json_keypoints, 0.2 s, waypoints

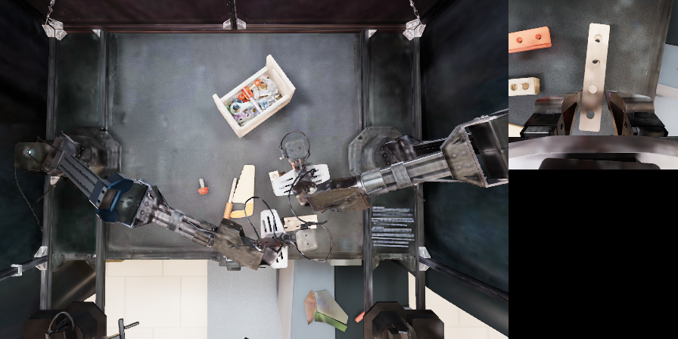R -42 -176 66, 31 11 -94, -29 96 1, 42. L -212 -148 65, 9 -40 -91, -98 -20 -1, 30. Camera -65 -60 817, 4 0 -100, 0 -100 0
{"right": {"points": [-79.7, -188.3, 179.0, -33.2, -205.3, 65.3, -51.5, -145.9, 66.0]}, "left": {"points": [-223.1, -100.7, 174.9, -236.6, -153.5, 65.1, -187.7, -143.4, 65.6]}}

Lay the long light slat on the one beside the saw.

{"right": {"points": [-77.3, -186.8, 180.8, -31.2, -204.0, 66.9, -49.1, -143.3, 68.0]}, "left": {"points": [-218.3, -102.6, 168.1, -224.8, -155.9, 59.4, -191.1, -148.7, 59.4]}}
